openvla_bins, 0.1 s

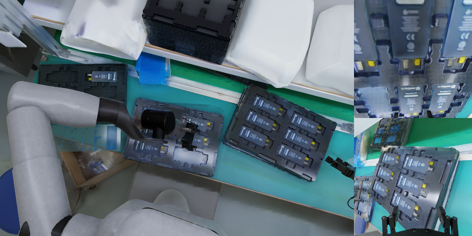R 515 141 865, -49 -49 72, 77 15 62, 71. L 63 73 952, 43 25 87, 21 -96 17, 53. Camera 998, 0 -19 -98

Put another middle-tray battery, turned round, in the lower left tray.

128 128 128 128 128 128 255 128 129 133 127 129 126 193
